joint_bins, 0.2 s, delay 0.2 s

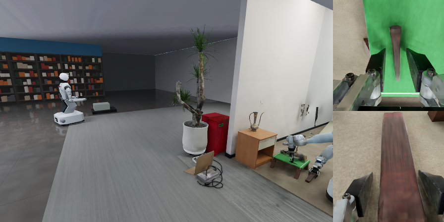R joints -34 48 -67 54 29 44 -31, 231 -114 16, -4 86 -50, 100 4 0, 58. L joints 0 -75 63 -68 -161 31 -75, 416 -1 162, -21 -1 -98, 5 -100 0, 25. Camera -285 2298 1271, 83 -50 -24, -51 -86 0

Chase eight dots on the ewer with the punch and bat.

128 128 128 128 128 128 127 47 128 128 128 128 128 127 128 0
